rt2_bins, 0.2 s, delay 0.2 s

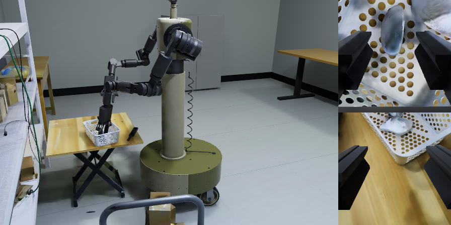R 497 -186 194, 12 70 -71, 98 -18 -1, 51. L 528 76 56, 18 -14 -97, -61 -79 0, 41. Base. Camera 351 1886 848, -13 -93 -34, -99 14 0

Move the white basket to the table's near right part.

0 129 140 126 115 122 143 89 127 135 165 128 125 126 117 128 128 127
